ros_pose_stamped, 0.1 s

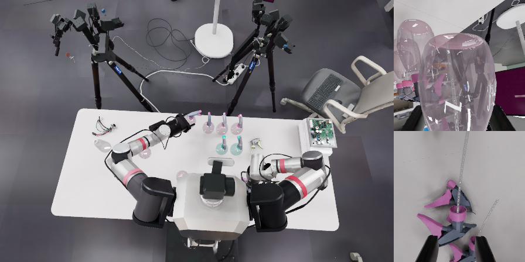R 116 -269 117, -24 -11 -96, -95 22 21, 39. L 478 123 185, 60 -60 -53, 75 65 12, 69. Camera -6 52 1386, 32 2 -95, 5 -100 0
right_pose: {position: {x: 0.1165, y: -0.2685, z: 0.1166}, orientation: {x: 0.624, y: -0.770, z: -0.030, w: 0.129}}
right_gripper: {position: 0.0387}
left_pose: {position: {x: 0.4776, y: 0.1231, z: 0.1851}, orientation: {x: 0.390, y: 0.782, z: -0.153, w: 0.461}}
left_gripper: {position: 0.0692}

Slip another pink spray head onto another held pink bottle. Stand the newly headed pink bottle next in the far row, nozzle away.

right_pose: {position: {x: 0.1164, y: -0.2686, z: 0.1166}, orientation: {x: 0.624, y: -0.771, z: -0.030, w: 0.129}}
right_gripper: {position: 0.0380}
left_pose: {position: {x: 0.5004, y: 0.1127, z: 0.1693}, orientation: {x: 0.308, y: 0.806, z: -0.123, w: 0.491}}
left_gripper: {position: 0.0290}
